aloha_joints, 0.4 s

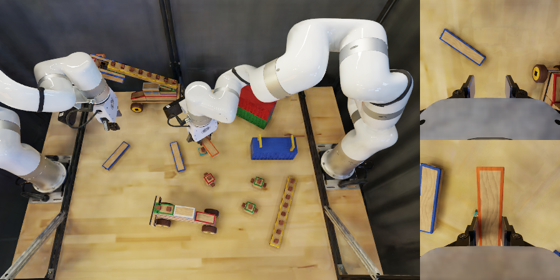R joints 182 -21 -194 63 5 42 43, 105 -39 73, 1 -1 -100, 53 -85 1, 31. L joints 17 -28 11 25 5 51 205, 149 269 155, 0 0 -100, 100 0 0, 47. Camera -350 -63 988, 44 0 -90, -4 -100 -2
[0.297, -0.484, 0.189, 0.432, 0.083, 0.889, 3.576, 0.53, 3.175, -0.375, -3.387, 1.094, 0.089, 0.732, 0.755, 0.35]

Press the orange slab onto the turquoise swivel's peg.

[0.297, -0.484, 0.189, 0.432, 0.083, 0.889, 3.576, 0.54, 3.248, -0.417, -3.419, 1.090, 0.136, 0.684, 1.060, 0.22]
